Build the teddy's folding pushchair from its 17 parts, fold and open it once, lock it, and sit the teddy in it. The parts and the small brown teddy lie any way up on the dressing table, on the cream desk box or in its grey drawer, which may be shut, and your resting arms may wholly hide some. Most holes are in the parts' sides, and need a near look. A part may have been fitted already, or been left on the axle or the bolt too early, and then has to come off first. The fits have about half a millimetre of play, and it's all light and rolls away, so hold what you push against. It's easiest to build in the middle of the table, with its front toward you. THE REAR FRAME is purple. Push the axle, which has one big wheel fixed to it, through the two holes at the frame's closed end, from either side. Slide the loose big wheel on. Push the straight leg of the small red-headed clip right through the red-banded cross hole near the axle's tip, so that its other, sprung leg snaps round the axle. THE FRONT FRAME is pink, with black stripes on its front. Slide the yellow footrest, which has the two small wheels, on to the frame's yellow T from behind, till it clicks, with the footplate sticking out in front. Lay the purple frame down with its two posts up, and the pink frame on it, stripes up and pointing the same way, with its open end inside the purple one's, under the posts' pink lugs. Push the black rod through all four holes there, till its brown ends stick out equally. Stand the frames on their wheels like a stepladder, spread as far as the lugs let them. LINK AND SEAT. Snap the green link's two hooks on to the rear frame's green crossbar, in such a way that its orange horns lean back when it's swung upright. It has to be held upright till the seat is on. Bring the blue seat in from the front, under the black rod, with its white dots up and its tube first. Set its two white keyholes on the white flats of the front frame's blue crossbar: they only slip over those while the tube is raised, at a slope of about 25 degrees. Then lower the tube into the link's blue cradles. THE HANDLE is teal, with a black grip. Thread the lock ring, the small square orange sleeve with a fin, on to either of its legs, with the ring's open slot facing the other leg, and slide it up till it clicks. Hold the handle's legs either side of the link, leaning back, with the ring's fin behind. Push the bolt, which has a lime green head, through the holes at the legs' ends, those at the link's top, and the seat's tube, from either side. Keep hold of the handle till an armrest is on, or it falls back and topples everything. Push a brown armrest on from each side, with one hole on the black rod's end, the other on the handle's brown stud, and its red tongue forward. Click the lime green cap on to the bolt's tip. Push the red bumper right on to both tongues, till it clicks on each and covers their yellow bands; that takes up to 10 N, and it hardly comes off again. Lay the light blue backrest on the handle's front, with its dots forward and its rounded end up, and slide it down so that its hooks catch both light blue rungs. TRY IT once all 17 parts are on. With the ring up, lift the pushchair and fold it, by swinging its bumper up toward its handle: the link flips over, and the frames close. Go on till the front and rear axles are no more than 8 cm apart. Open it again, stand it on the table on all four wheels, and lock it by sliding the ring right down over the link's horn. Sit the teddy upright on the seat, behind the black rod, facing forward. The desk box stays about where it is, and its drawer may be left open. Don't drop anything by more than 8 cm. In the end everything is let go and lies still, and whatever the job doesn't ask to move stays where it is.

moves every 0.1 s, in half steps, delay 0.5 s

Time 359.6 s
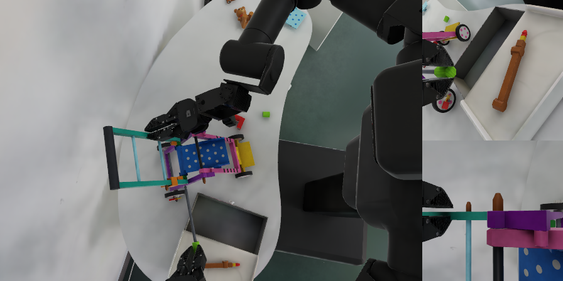C576 R462675297415550483520500402012e560637382 L494698224518581555408533481018e522571188

L496502519
L498502511
L497502510
L498502511
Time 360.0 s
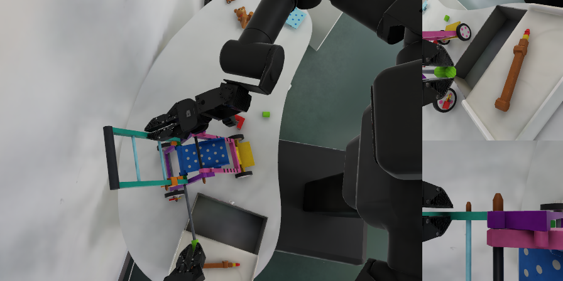C576 R462675297415550483520500402012e560637382 L493699226518582555408533481018e522571189

L497502510
L500502504
hold
hold
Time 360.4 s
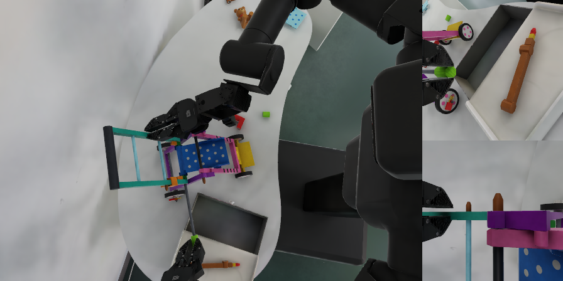C576 R462675297415550483520500402012e560637382 L493699228518582555408533481018e521571190

hold
L498502507
L497502516
L495502521
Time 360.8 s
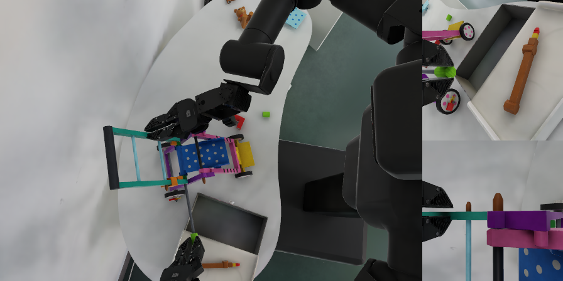C576 R462675297415550483520500402012e560637382 L493699230518582555408533481018e521571191

L494500524504500500490
L495502526
L492502531
L494500528
L495500521
L496500519
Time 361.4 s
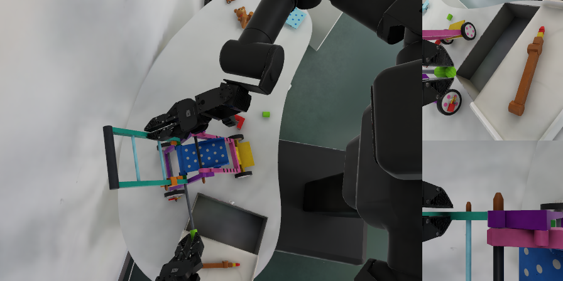C576 R462675297415550483520500402012e560637382 L492699232518582555408533481018e520571193

L496500517
L496500517
L496502517
L496502517
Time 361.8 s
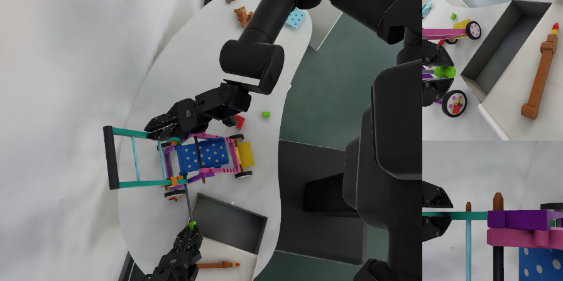C576 R462675297415550483520500402012e560637382 L491699238518581556408534481018e519572195

L497500510
L497500503
hold
hold
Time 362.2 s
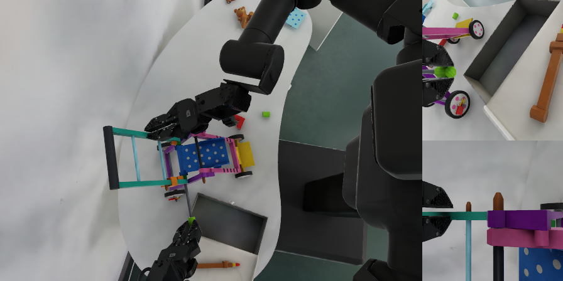C576 R462675297415550483520500402012e560637382 L491699241518581556408534481018e518572196

hold
L498500501500500500514
L498500501500500500509
L498500501500500500507
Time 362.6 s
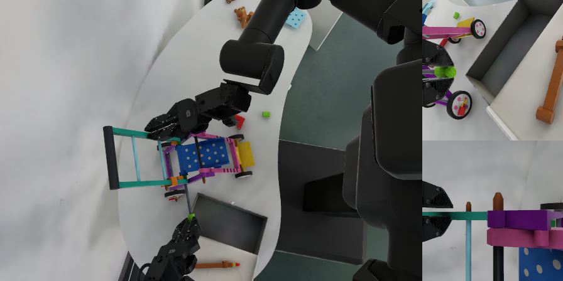C576 R462675297415550483520500402012e560637382 L490699242518581556408534481018e518572197

hold
hold
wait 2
L506500481
L507500463
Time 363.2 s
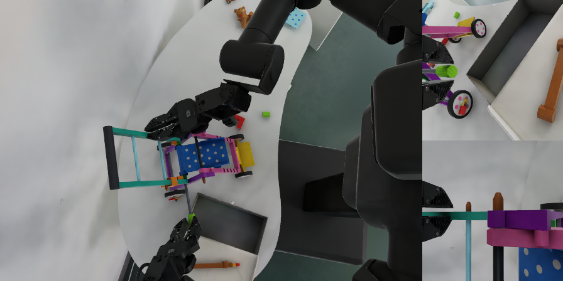C576 R462675297415550483520500402012e560637382 L490699243518581556408534482025e518572197

L510506460
L511512468
L508508482
L504504494500498500475
L502500499500500500475
L502500499500500500483
hold
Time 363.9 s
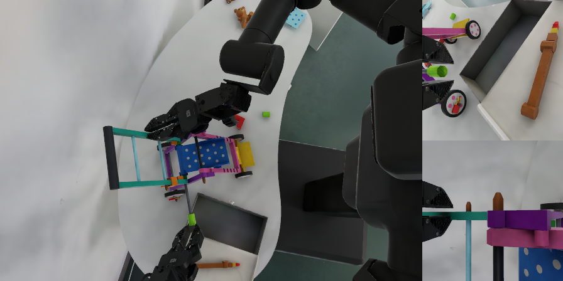C576 R462675297415550483520500402012e560637382 L491700237518581556408534482025e519572194

hold
hold
hold
L499500509
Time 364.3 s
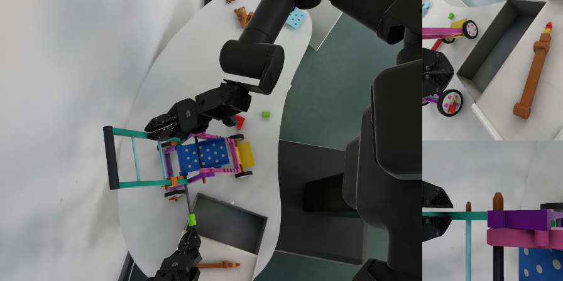C576 R462675297415550483520500402012e560637382 L492701235518581556408534481001e519573193

L496500519
L497500525
L499500520
L498500518
L498498522
L495498527
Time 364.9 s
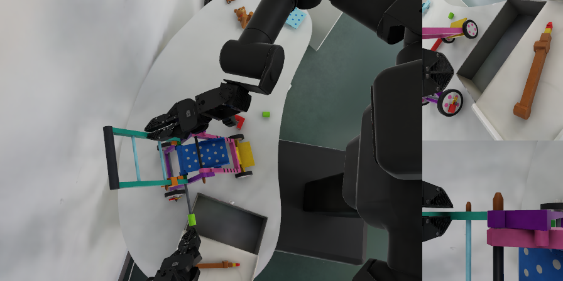C576 R462675297415550483520500402012e560637382 L492701237518581556408533481000e519573194

L494496530
R502500495 L495496527
R503500492 L494494524
R503500492 L495494521
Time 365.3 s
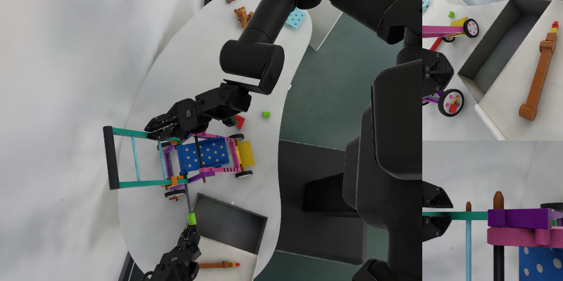C576 R462675297415550483519500402012e560637382 L492701238518582555408534480000e518573195

R503500490 L494494519
R503500490 L494494519
R503500490 L494494519
R505500490 L494494519
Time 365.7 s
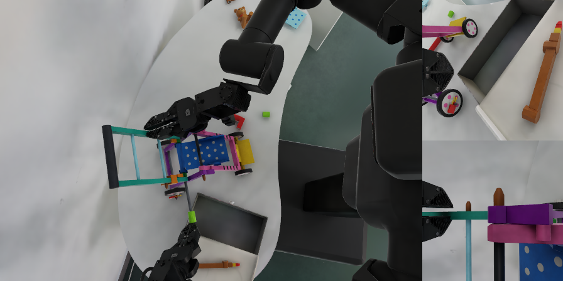C576 R461675298415549484519501402012e560637382 L492702239519582554408534480000e518573196

R505500490 L494494519
R505500490 L494494519
R505500490 L494494519
R505500490 L494494519
R505500490 L494494519
R505500490 L494494519
R505500490 L494494519
R505500490 L497494510
R505500490 L498494501
R505500490 L499494496
R503500492 L499496498
L502498493
L502498489
L503500484
L503500486
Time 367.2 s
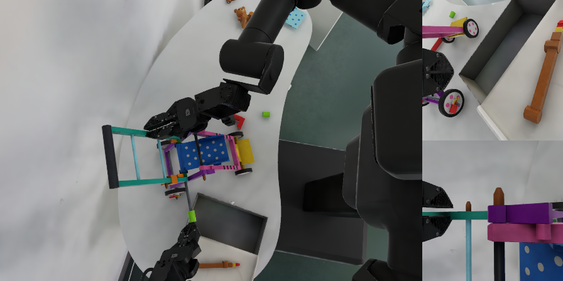C576 R462675298415550484519500402012e560637382 L492701239518581555408534481000e518573196

L501500491
hold
hold
hold
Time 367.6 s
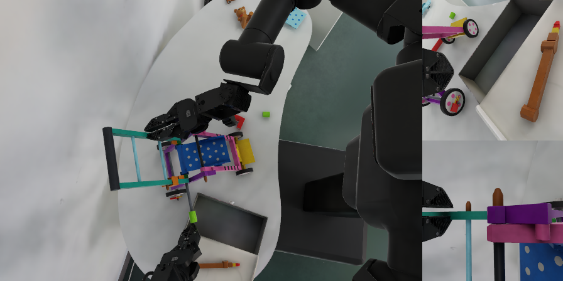C576 R462675297415550483520500402012e560637382 L492701237518581556408533481000e518573194

L505498507
L511496513
L506498517
L498498518
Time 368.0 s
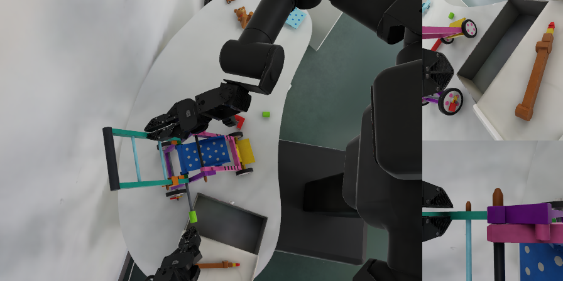C576 R462675297415550483520500402012e560637382 L492701236518581556408533481000e519573194

L496500517
L497502516
L497502516
L496502517
L498502511
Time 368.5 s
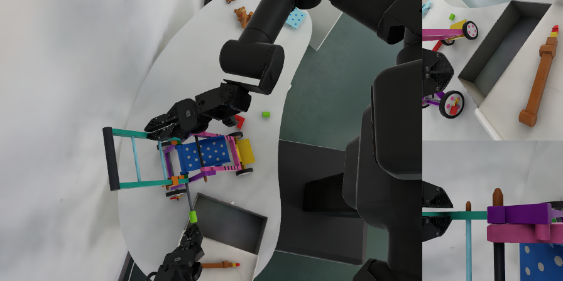C576 R462675297415550483520500402012e560637382 L493701238518581556408533481000e519572194

L498502505
hold
hold
hold
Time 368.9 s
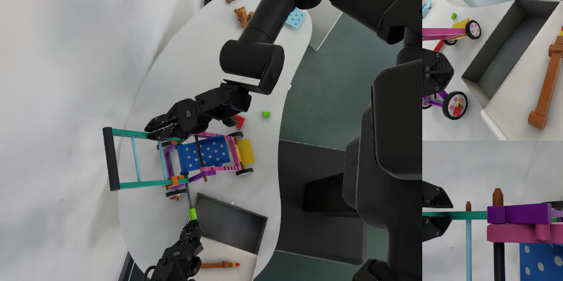C576 R462675297415550483520500402012e560637382 L493701241518581556408533481000e518572196

L500502496
L503502490
L499502498
L497500510
L497500514
L497500514
L497500514
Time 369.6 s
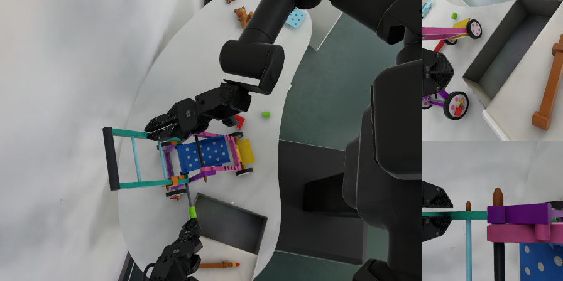C576 R462675297415550483520500402012e560637382 L493701242518581556408533481000e518572197

L497500516
L497502510
L498502505
hold
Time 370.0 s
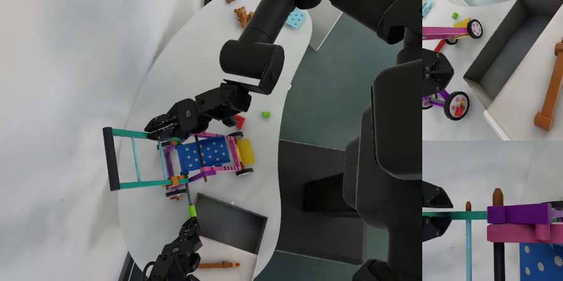C576 R462675297415550483520500402012e560637382 L492701243518581556408534481000e518572197

hold
hold
L500500496
L503500490
